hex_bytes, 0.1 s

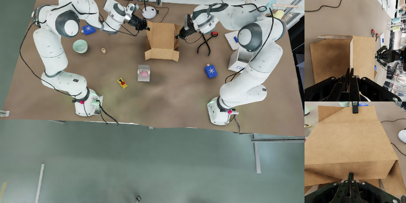R 211 1083 836, -69 72 3, 7 2 100, 0. L -26 1030 867, 79 61 -5, 61 -79 -4, 4. Camera 1201, 1 97 26, 100 -1 0

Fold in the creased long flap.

801800808800800800FFF800800800800800800FFF
